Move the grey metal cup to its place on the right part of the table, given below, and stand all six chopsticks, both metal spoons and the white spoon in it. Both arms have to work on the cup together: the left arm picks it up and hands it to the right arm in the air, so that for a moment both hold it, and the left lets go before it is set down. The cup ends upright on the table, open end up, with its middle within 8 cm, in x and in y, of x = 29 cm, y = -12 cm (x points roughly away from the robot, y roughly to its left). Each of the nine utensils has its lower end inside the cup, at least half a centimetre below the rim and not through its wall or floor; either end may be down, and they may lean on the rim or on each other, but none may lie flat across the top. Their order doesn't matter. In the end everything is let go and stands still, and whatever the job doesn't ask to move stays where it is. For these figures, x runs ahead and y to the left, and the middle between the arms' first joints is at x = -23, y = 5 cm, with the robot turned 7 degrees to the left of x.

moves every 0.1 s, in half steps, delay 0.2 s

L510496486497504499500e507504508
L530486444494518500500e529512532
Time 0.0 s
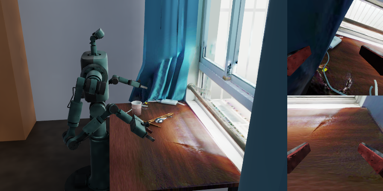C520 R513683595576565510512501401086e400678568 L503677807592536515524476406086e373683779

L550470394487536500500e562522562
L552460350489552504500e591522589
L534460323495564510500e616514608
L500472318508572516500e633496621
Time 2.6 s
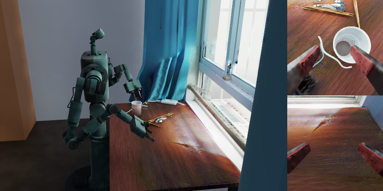C520 R513683595576565510512501401086e400678568 L487686757539586467435501424053e429669831

L506524493500500500479e479524474
L508526493500500500479e478528465
L507526491499500503492
L508524493
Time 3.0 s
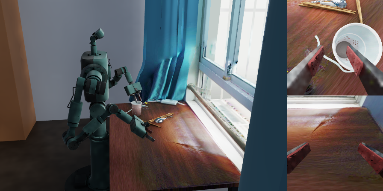C520 R513683595576565510512501401086e400678568 L489692756539586467435501424036e425674827

L504512494e489516476
L504512494e486520469
L507518491
L506514493
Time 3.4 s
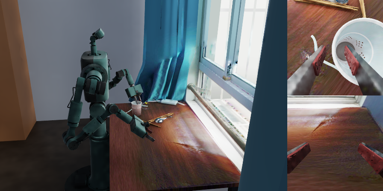C520 R513683595576565510512501401086e400678568 L490696755538586467435500424031e422677823

L501506497500500500469
L500502500500500500469e495506491
L500500500500500500484e495506491
L500500500500500500490
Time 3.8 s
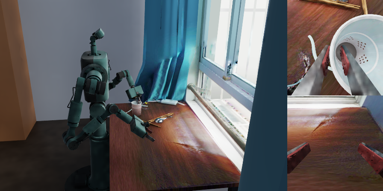C520 R513683595576565510512501401086e400678568 L491698754538586467435500424014e421678821

L500502500502500499490
L500500500502500499490
L500490500
L500482500
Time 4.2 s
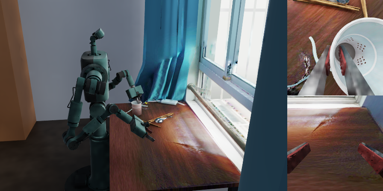C520 R513683595576565510512501401086e400678568 L492698754539586467435500424011e421679820

L500478500
L500476500
L502476499e510508477
L502476499e511510472
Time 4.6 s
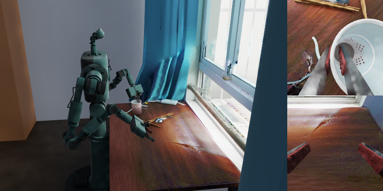C520 R513683595576565510512501401086e400678568 L491695755538587468435501424010e424678819

L499476498
L500476500
L502486499
L502496499
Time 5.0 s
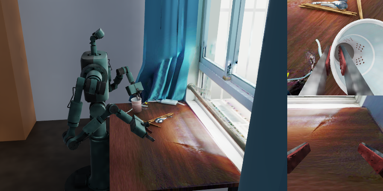C520 R513683595576565510512501401086e400678568 L491690755538587468435501424010e427679815

hold
hold
L506500493e502500495
L526502479497498499490e518502480
L550502462497496499490e537500462
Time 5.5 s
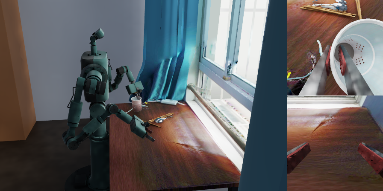C520 R513683595576565510512501401086e400678568 L491689754538587468435501424010e429679814

L569502444498494501490e556496445
L584494428497494499490e569488429
L589486417497496499490e575480422
L588478411496496501490e576472418
